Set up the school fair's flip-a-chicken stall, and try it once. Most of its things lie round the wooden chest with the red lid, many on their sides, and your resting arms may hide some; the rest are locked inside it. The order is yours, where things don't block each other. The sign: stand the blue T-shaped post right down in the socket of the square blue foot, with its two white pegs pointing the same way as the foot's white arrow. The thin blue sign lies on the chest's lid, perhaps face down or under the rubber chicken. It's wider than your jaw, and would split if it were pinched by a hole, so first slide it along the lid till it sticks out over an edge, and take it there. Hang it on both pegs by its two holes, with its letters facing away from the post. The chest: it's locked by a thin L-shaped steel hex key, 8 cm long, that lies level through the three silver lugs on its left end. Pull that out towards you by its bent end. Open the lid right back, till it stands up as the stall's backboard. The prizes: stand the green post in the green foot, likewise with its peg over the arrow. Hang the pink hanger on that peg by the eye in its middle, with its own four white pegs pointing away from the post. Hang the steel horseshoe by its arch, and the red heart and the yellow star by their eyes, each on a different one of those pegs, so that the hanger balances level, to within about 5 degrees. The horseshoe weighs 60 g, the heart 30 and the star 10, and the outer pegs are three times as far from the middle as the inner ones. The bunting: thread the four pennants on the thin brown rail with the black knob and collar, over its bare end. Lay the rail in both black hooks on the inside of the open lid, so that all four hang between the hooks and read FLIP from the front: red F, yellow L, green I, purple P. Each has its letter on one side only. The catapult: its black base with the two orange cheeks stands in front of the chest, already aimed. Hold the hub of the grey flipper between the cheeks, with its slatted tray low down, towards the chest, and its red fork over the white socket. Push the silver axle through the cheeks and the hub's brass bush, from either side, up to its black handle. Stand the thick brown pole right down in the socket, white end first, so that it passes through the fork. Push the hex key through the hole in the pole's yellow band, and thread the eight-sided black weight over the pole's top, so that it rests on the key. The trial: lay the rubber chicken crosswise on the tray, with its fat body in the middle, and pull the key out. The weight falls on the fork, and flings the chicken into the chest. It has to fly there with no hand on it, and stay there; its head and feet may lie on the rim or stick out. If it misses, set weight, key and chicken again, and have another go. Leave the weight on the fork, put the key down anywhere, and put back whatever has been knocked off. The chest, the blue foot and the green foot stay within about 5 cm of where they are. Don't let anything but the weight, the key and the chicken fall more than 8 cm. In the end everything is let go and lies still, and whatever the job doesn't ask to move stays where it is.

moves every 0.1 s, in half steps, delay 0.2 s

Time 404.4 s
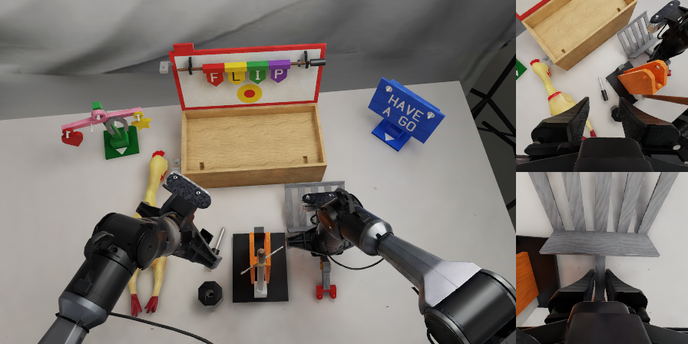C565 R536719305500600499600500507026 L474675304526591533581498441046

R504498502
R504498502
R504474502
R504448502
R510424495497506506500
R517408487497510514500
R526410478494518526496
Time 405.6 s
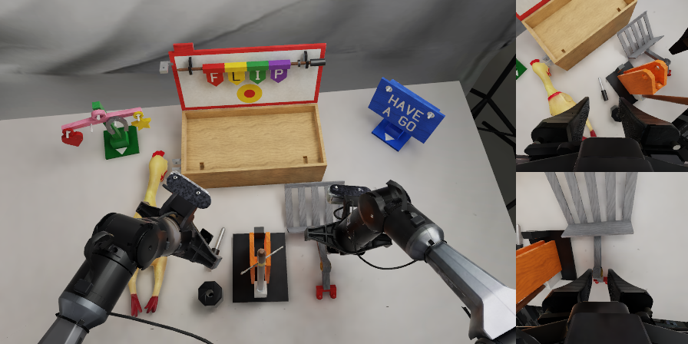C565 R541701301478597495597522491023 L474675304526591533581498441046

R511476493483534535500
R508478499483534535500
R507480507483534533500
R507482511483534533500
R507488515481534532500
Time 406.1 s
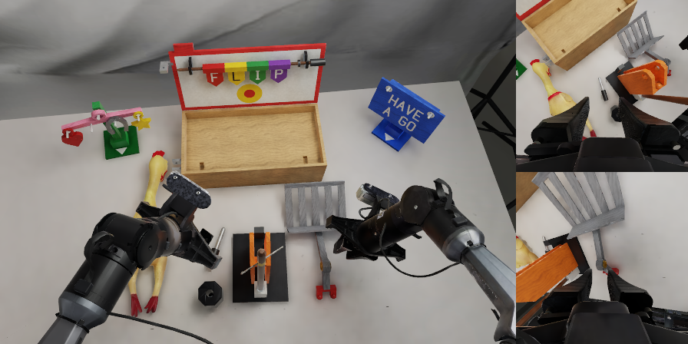C565 R543698301455589494584540464023 L474675304526591533581498441046

R507494517479534532500
R508498519479534532500
R510500521479534532500
R512502523481536532500
R514504523481536532500
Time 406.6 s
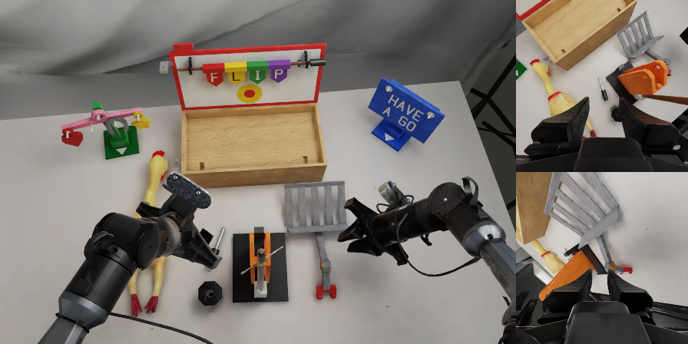C565 R545698305437577498562550440023 L474675304526591533581498441046

R516508523481536532500
R518508526481536532500
R520512522481536531500
R522514520479538530500
R519518516482536527500
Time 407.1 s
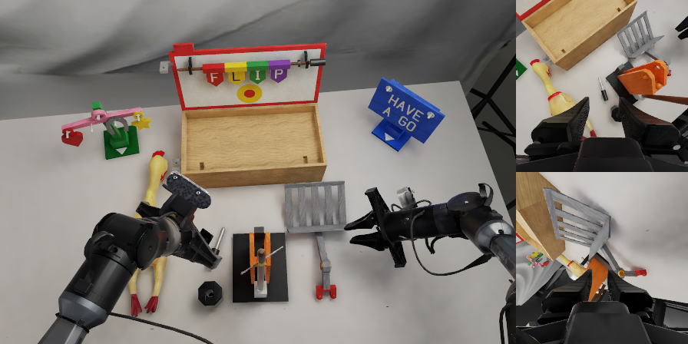C565 R550702311424565509533550420023 L474675304526591533581498441046

R513520513486530523500
R509518511490524519500
R507510511495518514500
R501506512499510508500
R497504514502506504500
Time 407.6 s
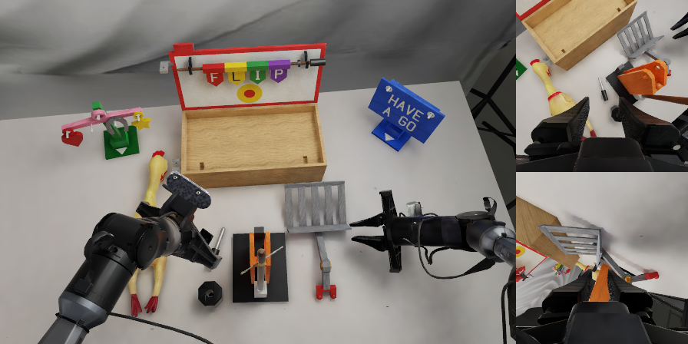C565 R552707313419556519510544411023 L474675304526591533581498441046

R495504514
R491504513
R489504515504500502500
R491502515
R495496514
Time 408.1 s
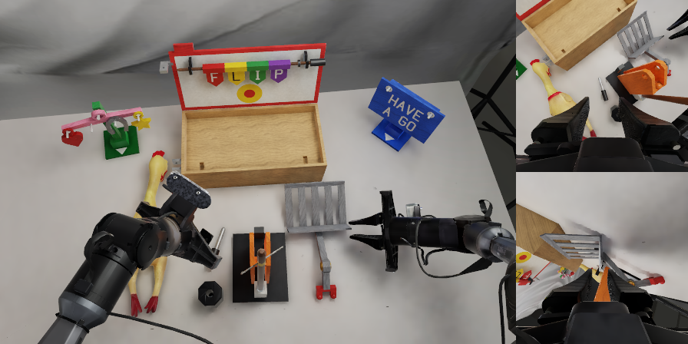C565 R551709314420556521507544410023 L474675304526591533581498441046

R497492512
R499490510
R499490510
R499490510
R499490510
R499490510
R499490510
R499492508
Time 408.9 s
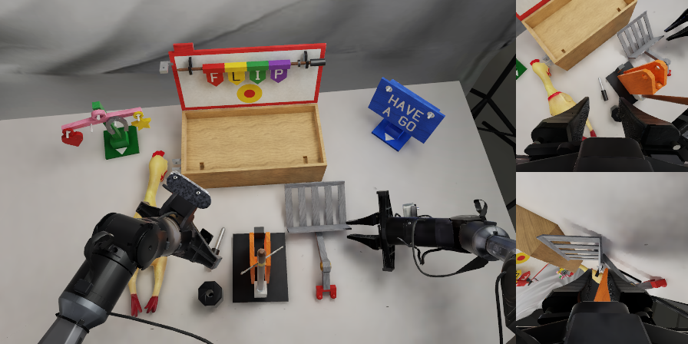C565 R551710315420556521507544411023 L474675304526591533581498441046

R500494504
R498496502
R498496500
hold
hold
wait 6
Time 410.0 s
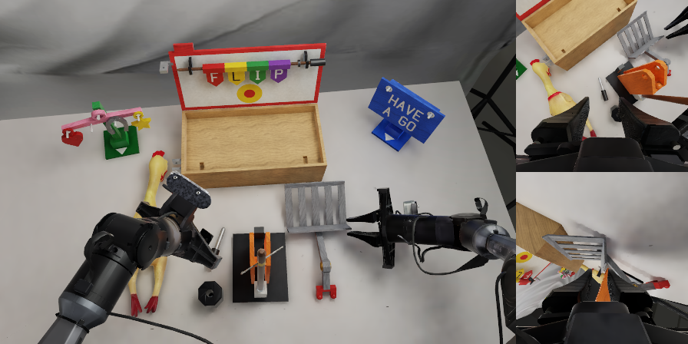C565 R551709316419555522506545411023 L474675304526591533581498441046

hold
hold
L512524495500496502492
L525546488498494504492
L516540477500478498500
L501524468507466493500
